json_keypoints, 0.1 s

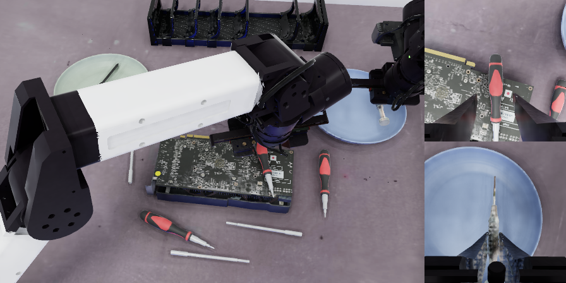R 495 -295 69, 40 3 -92, 7 -100 0, 11. L 355 -81 96, 40 2 -92, 26 -96 9, 39. Camera -38 -41 621, 59 7 -81, 11 -99 0
{"right": {"points": [448.0, -298.8, 178.7, 494.3, -279.7, 68.6, 496.5, -310.8, 68.5]}, "left": {"points": [307.4, -84.1, 205.8, 362.8, -109.7, 98.4, 347.5, -53.2, 93.1]}}

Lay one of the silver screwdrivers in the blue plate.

{"right": {"points": [452.1, -302.1, 178.2, 500.5, -288.3, 68.8, 502.0, -308.3, 68.7]}, "left": {"points": [306.3, -89.0, 207.3, 363.2, -112.2, 100.0, 346.8, -55.0, 95.6]}}
